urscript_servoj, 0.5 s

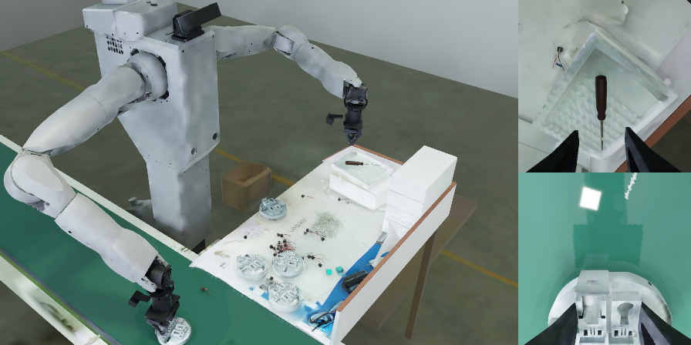R joints -48 -82 93 98 94 46 9, 370 -507 18, 1 0 -100, -25 97 0, 46. L joints 32 77 -43 -103 -21 -41 80, 492 464 231, -1 1 -100, -44 90 1, 37. Camera 1230 -1276 1348, -46 68 -56, 83 56 0
servoj([-0.8410, -1.4367, 1.6185, 1.7190, 1.6331, 0.7992, 0.1521]) # right
rq_move(126) # right
servoj([0.5501, 1.3382, -0.7475, -1.7911, -0.3634, -0.7237, 1.3912]) # left
rq_move(150) # left

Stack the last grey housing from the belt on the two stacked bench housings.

servoj([-0.8825, -1.5216, 1.5742, 1.8450, 1.5151, 0.8858, 0.2373]) # right
rq_move(161) # right
rq_move(149) # left
